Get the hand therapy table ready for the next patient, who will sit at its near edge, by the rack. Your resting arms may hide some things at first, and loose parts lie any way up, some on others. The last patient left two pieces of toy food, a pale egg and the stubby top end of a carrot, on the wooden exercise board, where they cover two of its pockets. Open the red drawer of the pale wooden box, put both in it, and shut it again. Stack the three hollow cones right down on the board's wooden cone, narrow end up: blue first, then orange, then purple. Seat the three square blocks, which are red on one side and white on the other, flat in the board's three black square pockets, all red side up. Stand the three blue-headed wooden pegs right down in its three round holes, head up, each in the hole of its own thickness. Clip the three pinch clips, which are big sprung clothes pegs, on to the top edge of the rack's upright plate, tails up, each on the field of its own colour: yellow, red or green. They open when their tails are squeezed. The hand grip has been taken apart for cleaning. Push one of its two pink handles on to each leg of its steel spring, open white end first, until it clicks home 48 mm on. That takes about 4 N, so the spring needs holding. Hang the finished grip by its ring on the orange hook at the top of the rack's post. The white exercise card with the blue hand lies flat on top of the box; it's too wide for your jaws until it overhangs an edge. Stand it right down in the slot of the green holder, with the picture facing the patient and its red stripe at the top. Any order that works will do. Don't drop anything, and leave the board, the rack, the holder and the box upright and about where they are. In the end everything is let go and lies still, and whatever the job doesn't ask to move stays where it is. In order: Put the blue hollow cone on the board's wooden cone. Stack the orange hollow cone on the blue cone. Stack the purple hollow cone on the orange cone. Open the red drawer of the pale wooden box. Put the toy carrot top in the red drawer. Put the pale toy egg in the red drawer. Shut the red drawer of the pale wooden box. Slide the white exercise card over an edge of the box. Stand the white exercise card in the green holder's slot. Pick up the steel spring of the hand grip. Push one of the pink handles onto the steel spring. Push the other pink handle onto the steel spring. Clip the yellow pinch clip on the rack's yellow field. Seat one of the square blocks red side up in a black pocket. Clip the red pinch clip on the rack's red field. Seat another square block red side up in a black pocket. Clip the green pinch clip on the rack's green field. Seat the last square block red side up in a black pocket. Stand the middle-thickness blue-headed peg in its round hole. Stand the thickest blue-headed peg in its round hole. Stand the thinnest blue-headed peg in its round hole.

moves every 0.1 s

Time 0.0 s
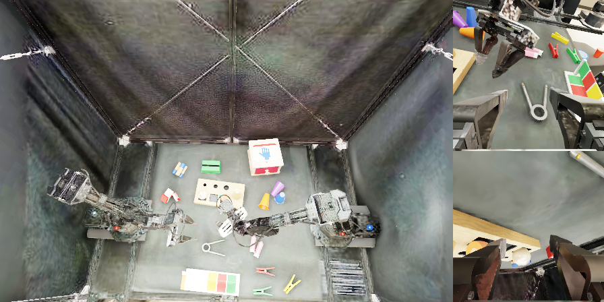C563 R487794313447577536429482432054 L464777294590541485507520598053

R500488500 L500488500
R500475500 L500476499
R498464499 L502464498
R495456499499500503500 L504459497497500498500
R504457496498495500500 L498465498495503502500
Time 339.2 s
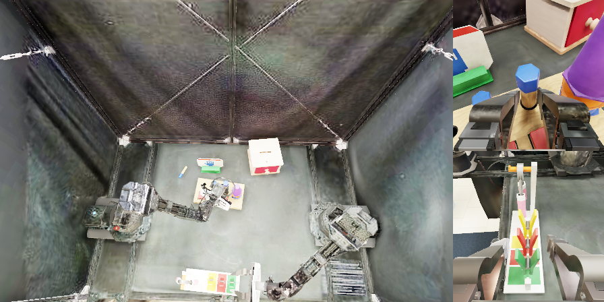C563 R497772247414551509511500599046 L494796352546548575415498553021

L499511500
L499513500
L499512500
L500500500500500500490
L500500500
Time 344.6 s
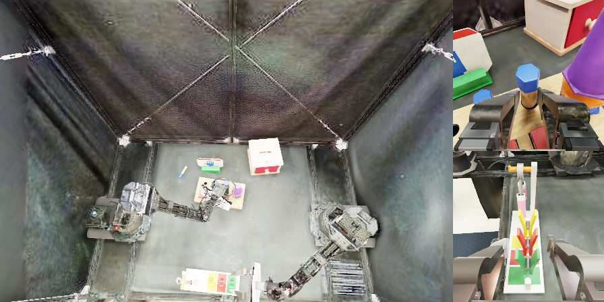C563 R497772247414551509511500599046 L494795352546547575416497554021

L501488500
L501491501
L502491500
L502492501
L502492501
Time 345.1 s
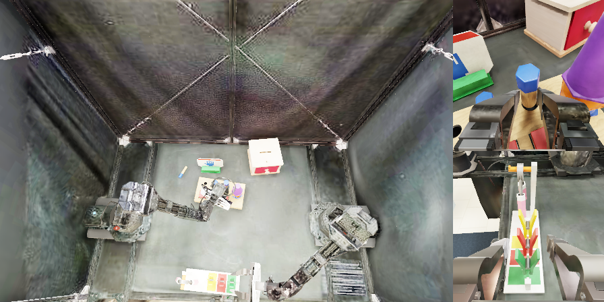C563 R497772247414551509511500599046 L494794352546547575416497554021

L501494501
L501496500
L501498499
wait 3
L500502500
L499505500499500501490
L499506499
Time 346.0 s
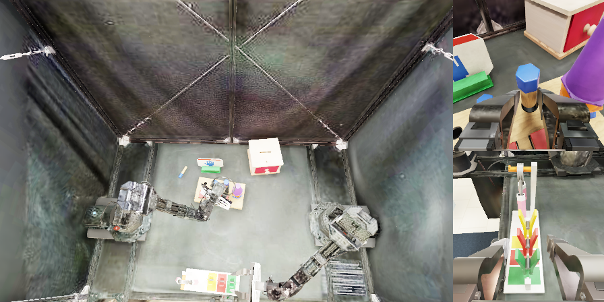C563 R497772247414551509511500599046 L494793352547547575416498554021

L499505500
L499505500
L499504500
L499504501
L499505501
L499504501
L499504500
L499504500
L500502499
hold
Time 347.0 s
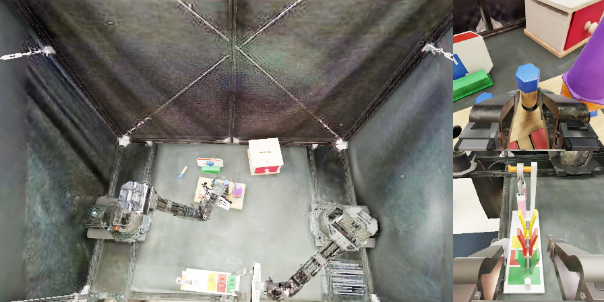C563 R497772247414551509511500599046 L494794353546548575416498554021

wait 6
L500500500
L499502501
L499504501
L499507501
L499508501
L499509501
L498510502
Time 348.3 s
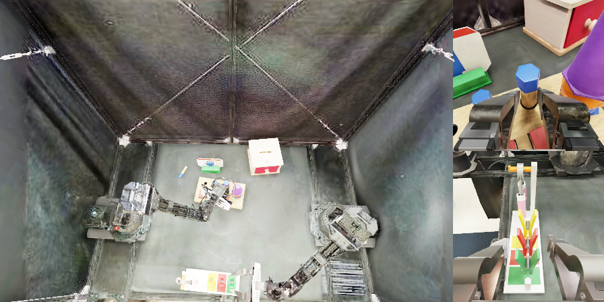C563 R497772247414551509511500599046 L495796353547547575416498554021

L498511502
L497511502
L500500500500500500490
L500500500
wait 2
L500495500
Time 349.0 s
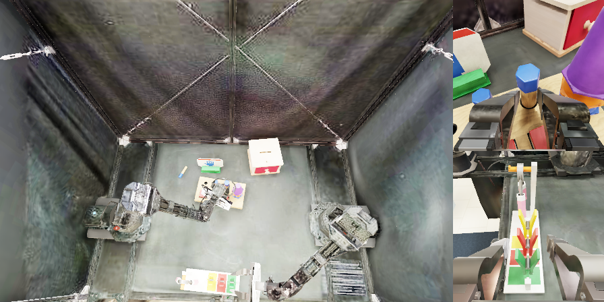C563 R497772247414551509511500599046 L495796353547546575416498554021

L500488500
L501487501
L502488501
L502490501
L503491500
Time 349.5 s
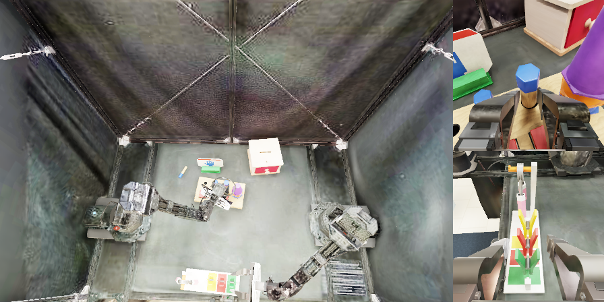C563 R497772247414551509511500599046 L494795353546547575416497554021

L503490500
L502493501
L502496500
L502498500
hold
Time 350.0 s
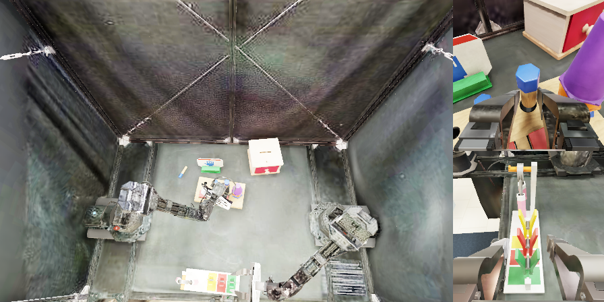C563 R497772247414551509511500599046 L495793353547546575416498554021

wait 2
L499502502
L498504503499500501490
L497506504
L497505503
L497505501
L497505500
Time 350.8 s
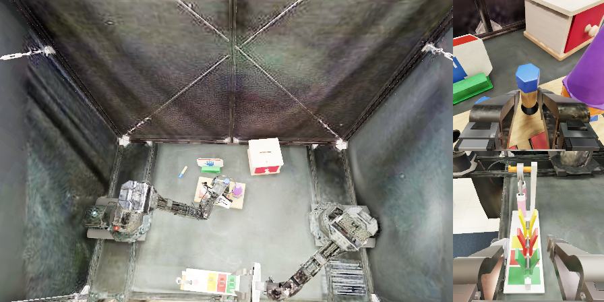C563 R497772247414551509511500599046 L495794354547547575416498554021

L497505499
L497505499
L497504500
L497505499
L497504499
L497504500
L499503500
L499502500
L499503500
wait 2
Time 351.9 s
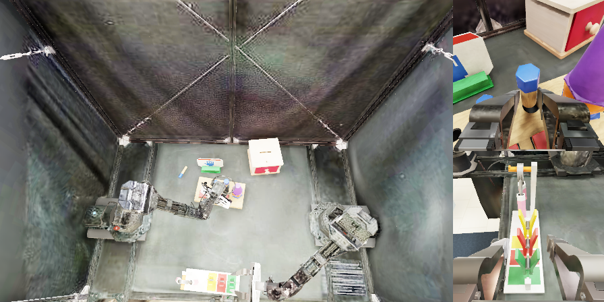C563 R497772247414551509511500599046 L494794354547547575416498554021

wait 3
L500501499
hold
L500503499
L500506499
L500508499
L500509499500500501490
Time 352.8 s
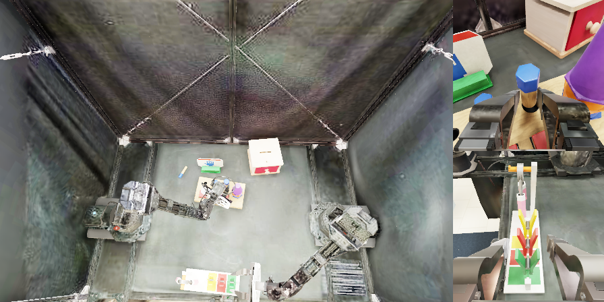C563 R497772247414551509511500599046 L495795354547546575416498554021

L499512499
L500500500500500500490
L500500500
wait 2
L499495500
L500488500
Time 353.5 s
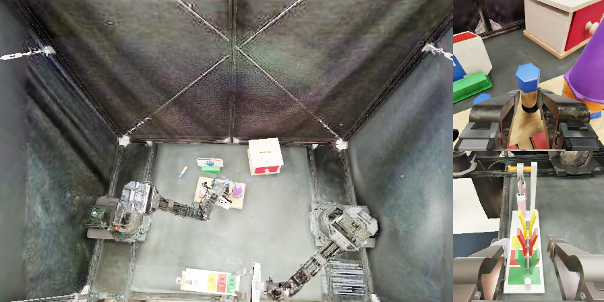C563 R497772247414551509511500599046 L495795354547546575416497554021

L500489499
L501490500
L502491500
L502491500
L502491500
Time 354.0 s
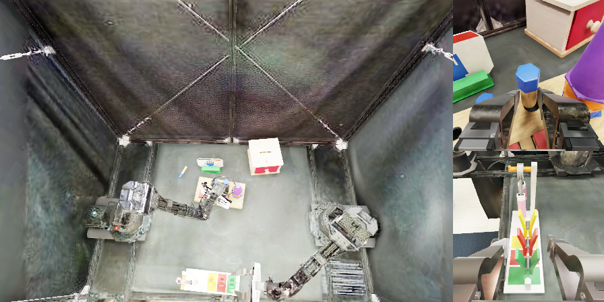C563 R497772247414551509511500599046 L494795354547547575416497554021

L502491500
L502493500
L501496500
L501497500
L501498500
